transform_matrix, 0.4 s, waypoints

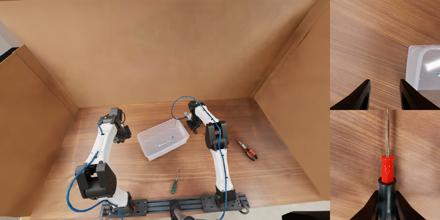R 463 -185 15, -4 0 -100, 37 -93 -2, 19. L 336 271 169, 17 1 -99, 41 -91 6, 35. Camera -48 27 900, 63 -1 -78, -5 -100 -3
right matrix: 0.929 0.369 -0.040 0.463 0.370 -0.929 0.002 -0.185 -0.036 -0.016 -0.999 0.015; gripper: 0.019
left matrix: 0.897 0.410 0.166 0.336 0.414 -0.910 0.008 0.271 0.154 0.062 -0.986 0.169; gripper: 0.035

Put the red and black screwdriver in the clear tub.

right matrix: 0.887 0.462 0.014 0.468 0.462 -0.887 0.012 -0.174 0.018 -0.004 -1.000 0.105; gripper: 0.000
left gripper: 0.036
